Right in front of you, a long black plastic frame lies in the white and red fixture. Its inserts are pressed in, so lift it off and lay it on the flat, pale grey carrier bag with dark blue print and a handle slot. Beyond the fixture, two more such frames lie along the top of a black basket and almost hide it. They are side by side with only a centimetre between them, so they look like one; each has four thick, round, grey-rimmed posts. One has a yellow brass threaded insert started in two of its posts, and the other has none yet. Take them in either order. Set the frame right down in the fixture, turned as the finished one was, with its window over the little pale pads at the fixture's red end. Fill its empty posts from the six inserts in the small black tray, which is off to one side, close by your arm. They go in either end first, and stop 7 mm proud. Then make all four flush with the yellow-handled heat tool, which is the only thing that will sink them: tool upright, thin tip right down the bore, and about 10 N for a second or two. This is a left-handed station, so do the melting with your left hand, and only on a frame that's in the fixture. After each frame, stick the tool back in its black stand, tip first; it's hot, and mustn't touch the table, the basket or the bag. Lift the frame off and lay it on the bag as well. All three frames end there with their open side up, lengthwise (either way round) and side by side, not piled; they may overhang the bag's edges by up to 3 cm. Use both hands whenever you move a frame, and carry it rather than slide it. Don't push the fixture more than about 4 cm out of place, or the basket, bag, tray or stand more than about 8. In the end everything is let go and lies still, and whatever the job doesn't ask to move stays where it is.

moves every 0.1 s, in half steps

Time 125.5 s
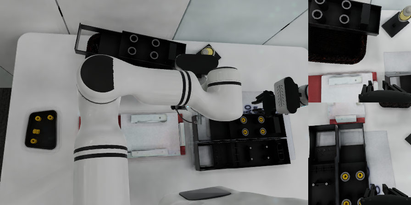C575 R621695293474597502500498600015e666606245 L551678287503599511600497502024e496587275

R449488505 L463476525504500502500
R441486504502504499500 L457472527504502502500
R422480505 L447466536507500502500
R448488504 L463478525
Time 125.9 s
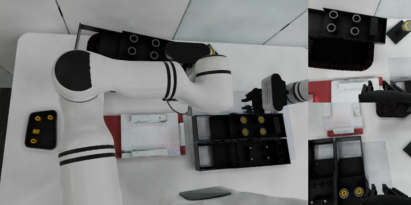C575 R610692294474597503502497600015e662607250 L543672292502599515600498500024e489583274

R449488505501500502500 L462484523504502502500e467500492
R439486505 L454482529e460500490
R422480505503500500500e460520530 L440482537505500504500
R448486504e471518519 L459488525
